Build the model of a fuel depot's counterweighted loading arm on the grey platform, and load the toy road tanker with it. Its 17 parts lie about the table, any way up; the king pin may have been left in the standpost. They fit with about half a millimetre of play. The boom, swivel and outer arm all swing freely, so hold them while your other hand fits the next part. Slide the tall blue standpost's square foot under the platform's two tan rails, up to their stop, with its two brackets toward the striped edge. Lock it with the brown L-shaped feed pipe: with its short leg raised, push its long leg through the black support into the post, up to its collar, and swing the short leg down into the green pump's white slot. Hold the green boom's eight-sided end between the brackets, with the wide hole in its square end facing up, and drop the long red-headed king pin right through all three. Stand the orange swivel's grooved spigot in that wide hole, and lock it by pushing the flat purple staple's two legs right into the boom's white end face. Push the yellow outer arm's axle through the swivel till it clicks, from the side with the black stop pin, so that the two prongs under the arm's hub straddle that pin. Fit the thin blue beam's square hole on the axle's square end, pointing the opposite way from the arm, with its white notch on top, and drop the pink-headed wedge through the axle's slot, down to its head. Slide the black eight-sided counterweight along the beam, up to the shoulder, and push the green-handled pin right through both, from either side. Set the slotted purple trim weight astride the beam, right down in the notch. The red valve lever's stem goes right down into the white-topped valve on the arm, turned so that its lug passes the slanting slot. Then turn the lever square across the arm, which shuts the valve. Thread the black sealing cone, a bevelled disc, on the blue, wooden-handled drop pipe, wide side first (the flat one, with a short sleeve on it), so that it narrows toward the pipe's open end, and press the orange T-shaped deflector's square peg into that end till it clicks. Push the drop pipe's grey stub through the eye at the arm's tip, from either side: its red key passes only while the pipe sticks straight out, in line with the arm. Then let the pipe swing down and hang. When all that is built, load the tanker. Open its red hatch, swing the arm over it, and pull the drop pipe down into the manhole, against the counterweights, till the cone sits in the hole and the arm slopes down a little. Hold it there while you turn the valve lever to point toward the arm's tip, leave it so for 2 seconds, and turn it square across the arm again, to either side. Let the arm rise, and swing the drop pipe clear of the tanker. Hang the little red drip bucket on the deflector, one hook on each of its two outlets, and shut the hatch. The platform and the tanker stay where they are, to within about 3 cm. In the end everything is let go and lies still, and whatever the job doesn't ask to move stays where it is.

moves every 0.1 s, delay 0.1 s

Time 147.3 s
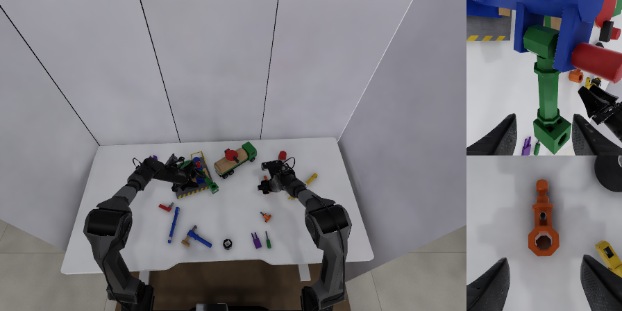C556 R538752381493593535598500520056 L465728375570569518560430539044

R500509504500501501488 L508505503500498500500
R499518507500501502488 L515511506500496499500
R499516506500501502494 L514510505500496499500
R499514507 L512510504500497499500
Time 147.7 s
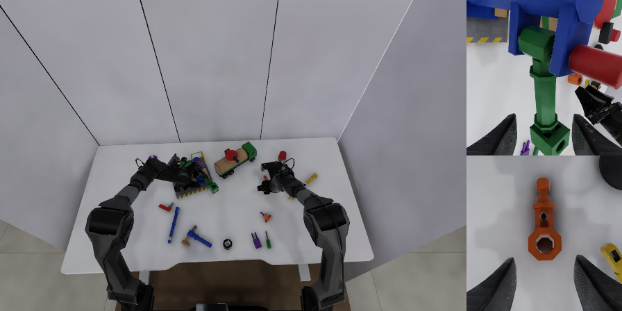C556 R538756382492593535598501519045 L467729376569569520559429539044

R499512508 L510510502
R499513509 L509511501
R499507508 L507509499
R499503509 L505507499
